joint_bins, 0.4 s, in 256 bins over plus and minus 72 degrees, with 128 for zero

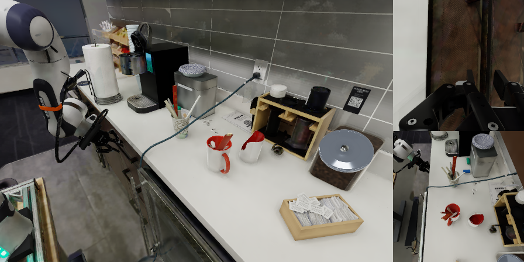R joints 30 34 17 -130 -96 127 45, 423 284 95, 63 -33 -70, -75 -3 -66, 31. Camera 245 -581 722, 52 65 -55, 78 -62 1

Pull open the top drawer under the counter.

128 128 128 128 127 128 128 80
